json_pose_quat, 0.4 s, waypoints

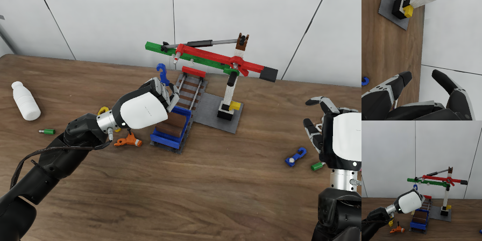R 526 -300 186, 74 27 -61, 62 7 78, 31, tips -9 129 179, -6 181 173, -12 129 110, -34 125 105, -51 127 109. L 574 47 170, 92 -14 -37, -8 -98 16, 22, tips 52 135 169, 48 178 163, 41 132 105, 62 128 97, 78 128 96. Camera 170 -50 759, 46 6 -88, 12 -99 -1
{"right": {"position": [0.526, -0.300, 0.186], "rotation": [0.226, 0.570, 0.695, 0.377], "gripper": 0.031, "thumb": [-0.009, 0.129, 0.179], "index": [-0.006, 0.181, 0.173], "middle": [-0.012, 0.129, 0.110], "ring": [-0.034, 0.125, 0.105], "little": [-0.051, 0.127, 0.109]}, "left": {"position": [0.574, 0.047, 0.170], "rotation": [0.092, 0.828, 0.011, 0.553], "gripper": 0.022, "thumb": [0.052, 0.135, 0.169], "index": [0.048, 0.178, 0.163], "middle": [0.041, 0.132, 0.105], "ring": [0.062, 0.128, 0.097], "little": [0.078, 0.128, 0.096]}}

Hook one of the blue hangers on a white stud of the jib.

{"right": {"position": [0.526, -0.300, 0.185], "rotation": [0.226, 0.569, 0.695, 0.376], "gripper": 0.035, "thumb": [-0.009, 0.131, 0.178], "index": [-0.006, 0.180, 0.172]}, "left": {"position": [0.581, 0.024, 0.182], "rotation": [0.083, 0.797, -0.068, 0.594], "gripper": 0.000, "thumb": [0.053, 0.134, 0.169]}}
